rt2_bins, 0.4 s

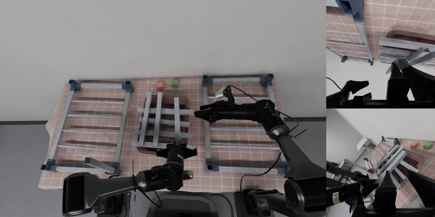R 308 -81 257, 22 88 -42, 66 -45 -61, 49. L 197 10 190, 63 -6 -78, 1 100 -7, 20. Camera 5 -2 941, 42 9 -90, 0 -100 -9

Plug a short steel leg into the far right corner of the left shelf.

0 128 128 128 128 128 128 126 147 143 140 97 142 171 255
